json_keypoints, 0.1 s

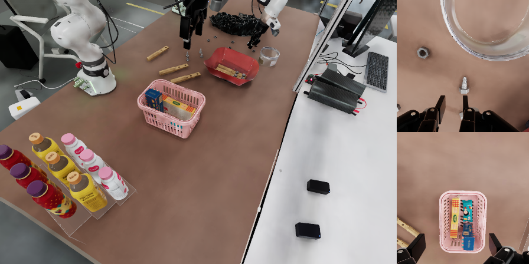R 557 -542 461, -1 0 -100, 6 -100 0, 91. L 619 196 82, -27 -8 -96, 40 -91 -3, 29. Camera 847 -1137 852, -22 55 -80, 89 45 6
{"right": {"points": [558.7, -541.4, 580.9, 553.5, -486.3, 460.9, 560.3, -596.7, 460.9]}, "left": {"points": [650.8, 206.1, 197.1, 628.9, 173.7, 81.0, 609.0, 218.7, 82.6]}}

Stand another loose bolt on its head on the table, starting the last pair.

{"left": {"points": [657.5, 197.1, 178.5, 628.7, 158.9, 65.7, 610.2, 204.8, 65.8]}}
